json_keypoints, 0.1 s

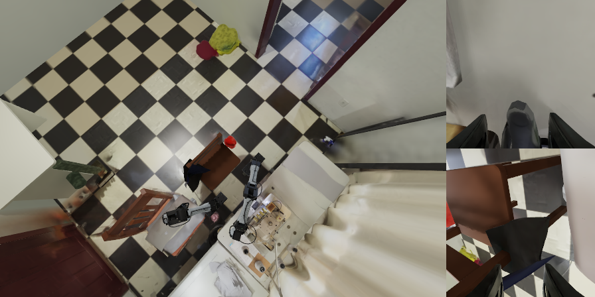R -172 -409 -90, -3 65 -76, -13 -76 -64, 33. L 264 -204 20, 21 1 -98, -98 2 -21, 46. Camera 7 -146 1779, -16 16 -97, 71 70 0
{"right": {"points": [-168.7, -487.1, 1.3, -168.8, -389.2, -73.0, -175.8, -428.9, -106.7]}, "left": {"points": [239.0, -205.2, 137.5, 232.0, -203.6, 13.3, 296.2, -205.1, 27.0]}}

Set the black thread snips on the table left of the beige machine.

{"right": {"points": [-151.3, -514.7, 40.5, -147.4, -435.2, -52.5, -162.8, -474.9, -74.6]}, "left": {"points": [238.8, -201.9, 128.9, 235.8, -197.9, 5.4, 293.9, -199.0, 18.2]}}
